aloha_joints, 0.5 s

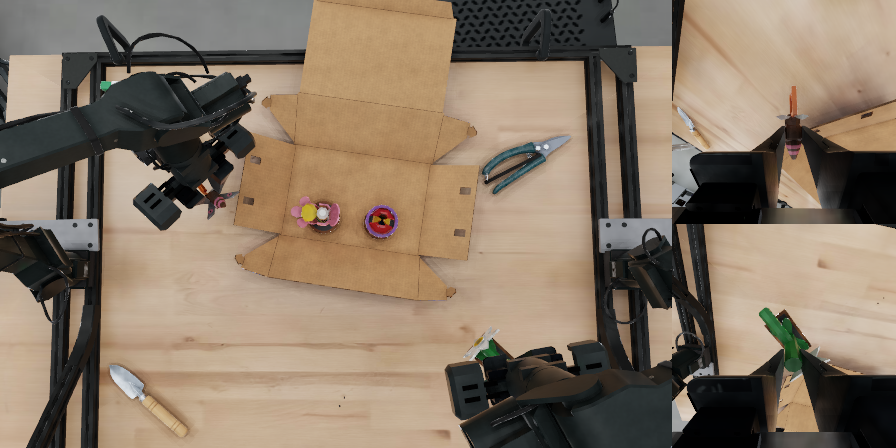R joints 28 92 80 -78 0 -72, -128 -216 176, 1 0 -100, -17 98 0, 17. L joints 35 100 68 -67 15 -103, 117 211 94, -30 -4 -95, 72 -66 -20, 18. Camera -1 -3 847, 9 2 -100, 0 -100 -2
[0.612, 1.750, 1.190, -1.162, 0.260, -1.800, 0.22, 0.490, 1.597, 1.388, -1.368, 0.004, -1.254, 0.21]

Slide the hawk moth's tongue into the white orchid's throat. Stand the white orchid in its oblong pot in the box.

[0.702, 1.701, 1.193, -0.976, 0.576, -0.988, 0.00, -0.017, 1.751, 1.567, -1.389, 0.013, -2.011, 0.00]
